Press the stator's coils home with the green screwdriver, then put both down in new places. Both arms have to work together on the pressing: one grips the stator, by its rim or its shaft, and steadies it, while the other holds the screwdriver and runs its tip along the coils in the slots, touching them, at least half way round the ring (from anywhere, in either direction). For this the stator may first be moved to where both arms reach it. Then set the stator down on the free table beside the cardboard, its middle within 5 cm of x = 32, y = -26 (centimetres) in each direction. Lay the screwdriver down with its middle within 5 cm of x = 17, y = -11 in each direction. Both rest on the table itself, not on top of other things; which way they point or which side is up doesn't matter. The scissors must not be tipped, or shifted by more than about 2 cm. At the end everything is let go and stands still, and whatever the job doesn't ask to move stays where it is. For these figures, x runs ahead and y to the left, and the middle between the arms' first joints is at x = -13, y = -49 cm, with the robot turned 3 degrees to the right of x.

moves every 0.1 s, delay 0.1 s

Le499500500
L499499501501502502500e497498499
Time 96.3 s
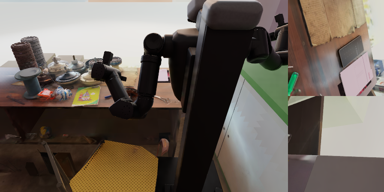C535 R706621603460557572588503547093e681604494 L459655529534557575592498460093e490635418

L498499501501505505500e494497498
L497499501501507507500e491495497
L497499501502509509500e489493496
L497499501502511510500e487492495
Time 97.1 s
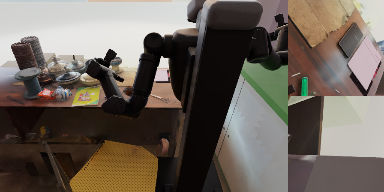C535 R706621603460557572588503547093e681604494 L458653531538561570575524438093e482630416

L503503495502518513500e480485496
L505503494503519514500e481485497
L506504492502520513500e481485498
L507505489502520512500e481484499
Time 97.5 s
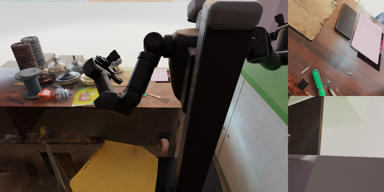C535 R706621603460557572588503547093e681604494 L460653529544565562549540423093e474624415

L507506488502520512500e482484499
L508507486501519511500e483484500
L507507485501519510500e484485500
L506507484501518509500e485486501
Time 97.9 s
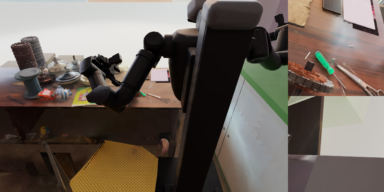C535 R706621603460557572588503547093e681604494 L464654524548571551517550415093e467618415

L505507484501516508500e487487501
L505507485501515507500e489488501
L504507486500513506500e490490502
L502506488500510505500e492492502
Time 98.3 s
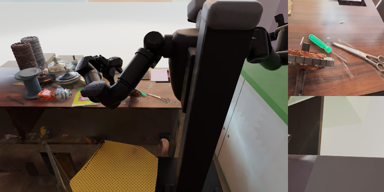C535 R706621603460557572588503547093e681604494 L467657518551575541491552415093e462613415

L501504491500508503500e494494501
L501502494500504501500e496496501
L500501497e499498500
hold
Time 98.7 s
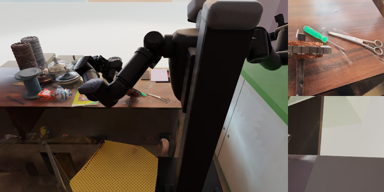C535 R706621603460557572588503547093e681604494 L467658515552577537482552417093e460611416

hold
hold
hold
L502506502499502498467
L504510504498504495467
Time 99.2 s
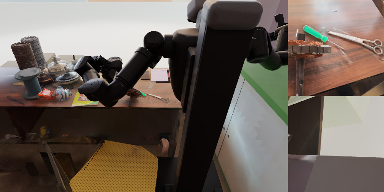C535 R706621603460557572588503547093e681604494 L467658515552577536481552417090e459611416

L506512507498505493472
L506513507498505493488
L505510506499504495500
L504509506499504495500
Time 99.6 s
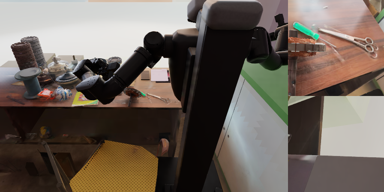C535 R706621603460557572588503547093e681604494 L469663517561573531481552417060e455612423

L505510507499505494500
L505513507498505493500
L506513507498505493500
L504510505499504495500
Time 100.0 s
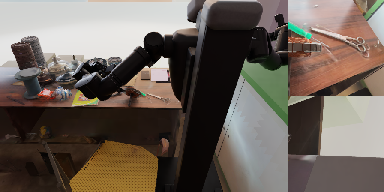C535 R706621603460557572588503547093e681604494 L471667519570567525480552417060e451612430

L506509505
L509509504
L511509504
L510507504
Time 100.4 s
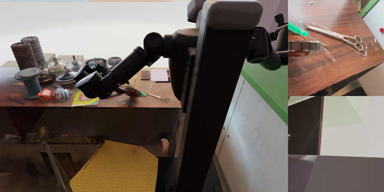C535 R706621603460557572588503547093e681604494 L474671521572565523479552417060e451614435

L510506504500500500488
L511507505500500500488
L512508504500500500490
L510507504
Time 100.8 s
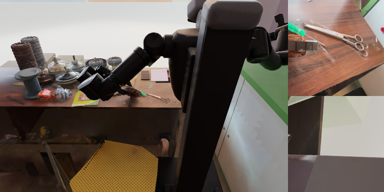C535 R706621603460557572588503547093e681604494 L478675522572566523479551417050e452617435

L506503503501500500460
L503500502501500500460
L501499501500501500461
L501499501500501500480
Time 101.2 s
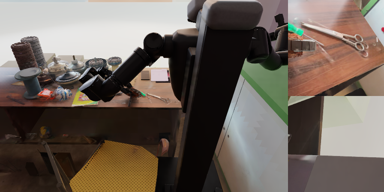C535 R706621603460557572588503547093e681604494 L480676522572566523480552417016e453618435

L500500500500500500489
L500500500500500500489
L501500501500500500488
L501494500
L500488500
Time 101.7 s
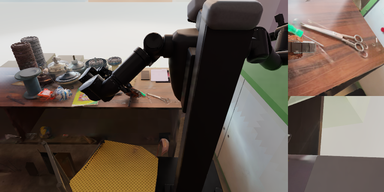C535 R706621603460557572588503547093e681604494 L480676523572566523479551417012e453618435

L500486501
L501481504
L502477506503500498490
L501477505503500499490
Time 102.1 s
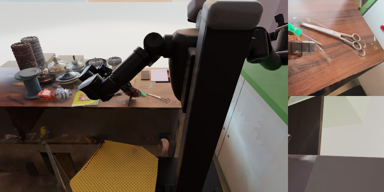C535 R706621603460557572588503547093e681604494 L479673521571567521479550416012e452616433

L501478505
L502477504
L502479505
L501486504
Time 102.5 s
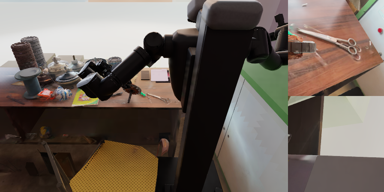C535 R706621603460557572588503547093e681604494 L479667521571567522479550416012e451614431

L501491504
L502492504
L502492504
L502492504
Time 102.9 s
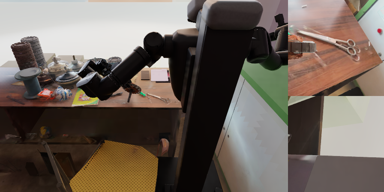C535 R706621603460557572588503547093e681604494 L479666522571567522479550416012e451613431

L501494504
L501497502
L500498502
L500498501
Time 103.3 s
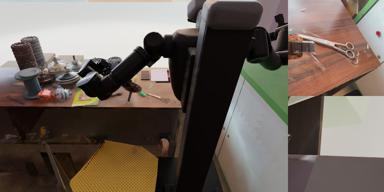C535 R706621603460557572588503547093e681604494 L480664522572566523479551417012e451613431

hold
hold
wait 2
L502499502e499500502
L507498507500499498490e499501503
